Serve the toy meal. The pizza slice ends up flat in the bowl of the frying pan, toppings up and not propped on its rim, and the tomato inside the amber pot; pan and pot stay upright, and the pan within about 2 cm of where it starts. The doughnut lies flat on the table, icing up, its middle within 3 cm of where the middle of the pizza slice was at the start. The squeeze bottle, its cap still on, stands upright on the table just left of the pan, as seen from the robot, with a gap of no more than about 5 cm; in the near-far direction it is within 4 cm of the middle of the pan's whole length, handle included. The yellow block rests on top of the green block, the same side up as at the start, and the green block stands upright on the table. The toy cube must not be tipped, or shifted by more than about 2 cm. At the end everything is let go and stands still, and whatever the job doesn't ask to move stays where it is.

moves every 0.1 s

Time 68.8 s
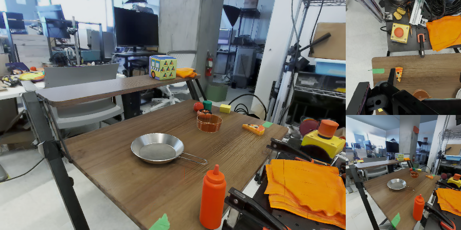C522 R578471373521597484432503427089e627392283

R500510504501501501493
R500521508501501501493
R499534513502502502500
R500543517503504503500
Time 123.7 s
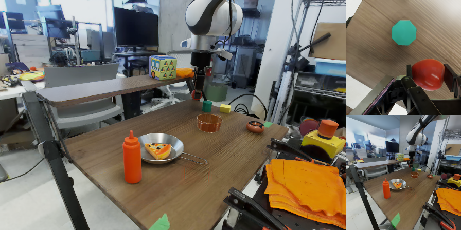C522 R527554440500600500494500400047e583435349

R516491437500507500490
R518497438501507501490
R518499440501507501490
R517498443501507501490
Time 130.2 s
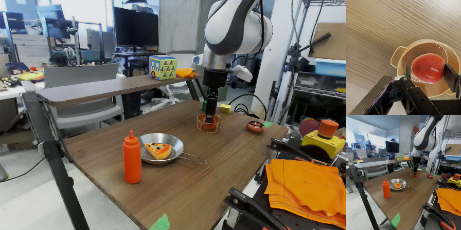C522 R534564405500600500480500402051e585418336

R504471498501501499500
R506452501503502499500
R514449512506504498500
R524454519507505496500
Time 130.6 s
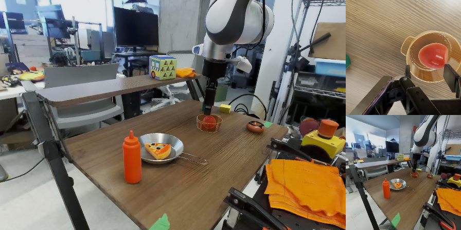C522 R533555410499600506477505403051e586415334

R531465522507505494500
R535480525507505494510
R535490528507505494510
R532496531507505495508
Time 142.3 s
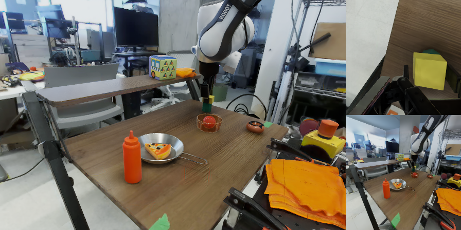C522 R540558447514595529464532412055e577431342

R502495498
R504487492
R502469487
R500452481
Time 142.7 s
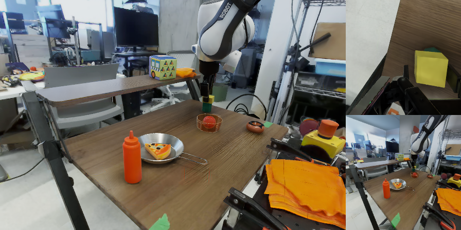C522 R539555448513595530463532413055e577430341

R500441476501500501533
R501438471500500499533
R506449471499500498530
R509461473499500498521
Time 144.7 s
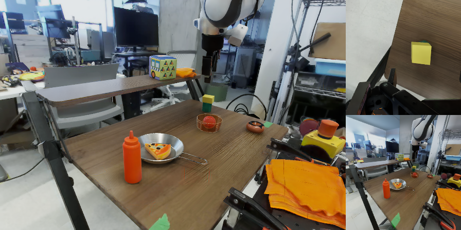C522 R538535440513595530463532413088e582416332

R501499498
hold
hold
hold
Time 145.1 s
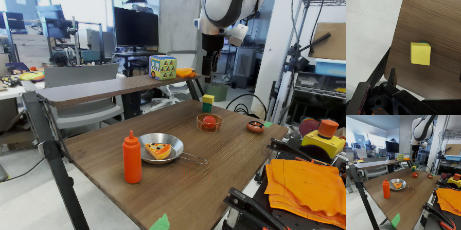C522 R538535440513595530463532413088e582416332

hold
hold
hold
hold
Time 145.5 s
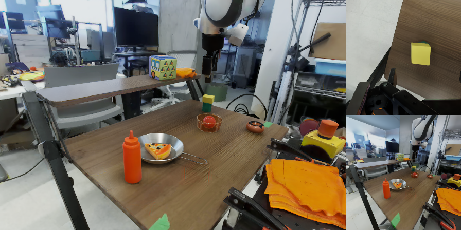C522 R539535440513595530463533413088e582416331

hold
hold
hold
hold
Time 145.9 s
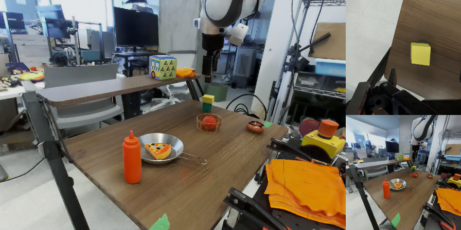C522 R539535440513595530463533413088e582416331

done
